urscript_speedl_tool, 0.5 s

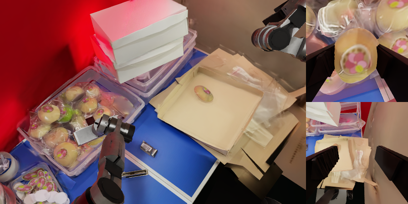R 402 552 762, -41 84 36, 65 -1 76, 72. L -218 866 492, -29 88 38, 86 7 50, 55. Camera 902, 0 80 59, 100 0 0

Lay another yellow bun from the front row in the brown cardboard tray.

speedl(in_tool([0.000, 0.000, 0.000, 0.00, 0.00, 0.00]), a=5) # right
rq_move(0) # right
speedl(in_tool([0.057, 0.006, -0.118, 0.00, 0.00, 0.04]), a=5) # left
rq_move(75) # left
